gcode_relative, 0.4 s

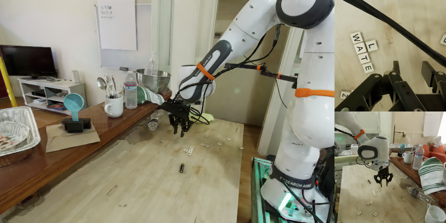R 461 -129 71, 5 1 -100, 96 -26 4, 39. Camera 224 637 525, 34 -86 -39, -92 -39 4

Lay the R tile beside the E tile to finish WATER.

G91 G1 X48.2 Y6.4 Z-23.8 A0.3 B0.2 C-9.8 S38.5
